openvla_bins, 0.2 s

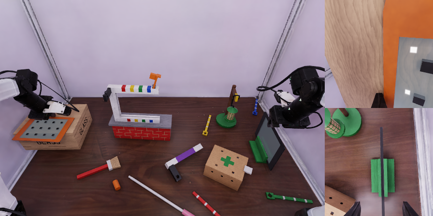R 421 61 677, 4 44 89, 100 4 -7, 54. L -488 31 823, 3 42 90, -8 90 -42, 0. Camera 663, -1 -77 -64

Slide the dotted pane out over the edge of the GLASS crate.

128 128 128 128 128 128 148 130 125 125 124 128 127 0
